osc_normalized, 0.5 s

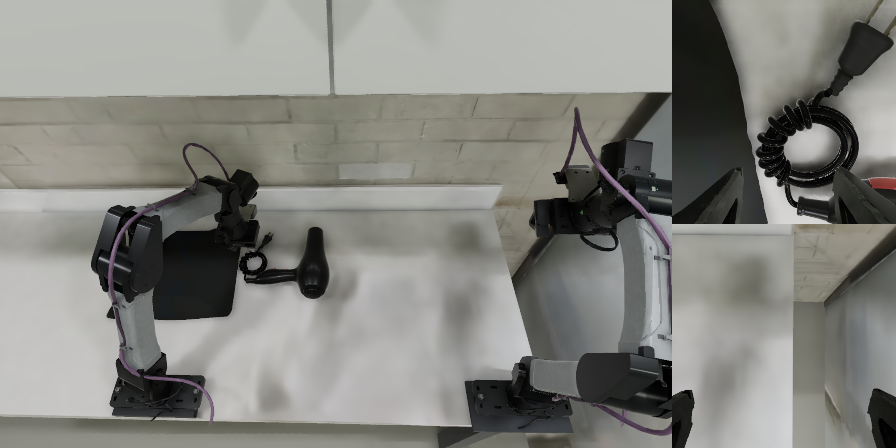R 275 -440 313, 46 0 -89, 2 -100 1, 90. L 359 256 67, 2 -1 -100, -5 -100 1, 46. Camera -173 -25 952, 57 3 -82, 2 -100 -2

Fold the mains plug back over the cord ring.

[0.000, 0.000, 0.000, 0.000, 0.000, 0.000, -1.00, 0.186, -0.170, 0.076, 0.049, 0.013, -0.303, -1.00]
